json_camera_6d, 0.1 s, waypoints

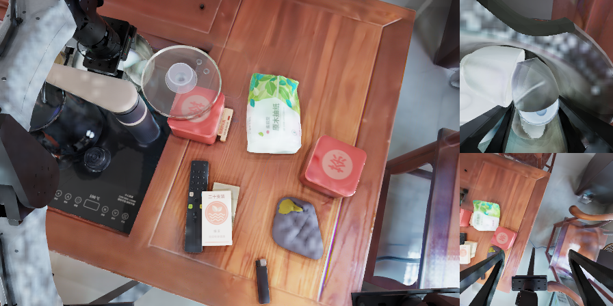R 375 -39 351, -3 -21 98, 100 -3 3, 98. L -223 -195 657, 8 8 99, 26 -96 6, 63. Camera 626, 2 -25 -97
{"right": {"position": [0.375, -0.039, 0.351], "rotation": [-0.024, -0.977, -0.211, 0.999, -0.030, 0.027], "gripper": 0.098}, "left": {"position": [-0.223, -0.195, 0.657], "rotation": [-0.961, -0.258, 0.099, 0.265, -0.962, 0.060], "gripper": 0.063}}

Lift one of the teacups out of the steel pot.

{"right": {"position": [0.375, -0.039, 0.351], "rotation": [-0.024, -0.977, -0.211, 0.999, -0.030, 0.027], "gripper": 0.098}, "left": {"position": [-0.221, -0.195, 0.660], "rotation": [-0.960, -0.265, 0.092, 0.270, -0.962, 0.045], "gripper": 0.062}}
